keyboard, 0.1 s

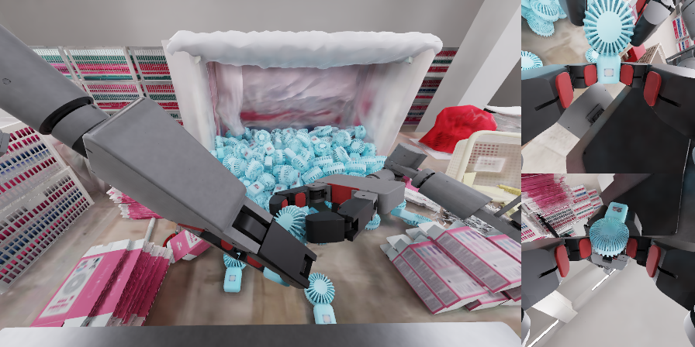R 52 254 216, -82 -17 -55, 57 -39 -72, 50. L 32 300 152, 62 78 -1, 64 -52 -57, 24. Base. Head 0 35. Camera 556, 0 58 82, 100 0 0

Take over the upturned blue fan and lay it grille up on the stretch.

R> s1 z34 L> a1 f1 x9
